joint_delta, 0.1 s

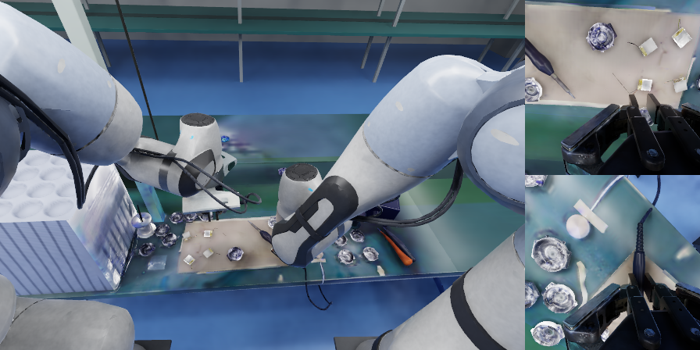R joints 28 3 6 -162 -3 164 -10, 298 -101 24, -1 -2 -100, -72 69 0, 16. L joints -2 -6 -23 -153 -4 148 -31, 375 126 102, 0 1 -100, -16 99 1, 19. Camera -87 10 742, 71 -4 -70, -2 -100 4

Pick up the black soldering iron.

R501446502509618413394484 L500500500500500500500501
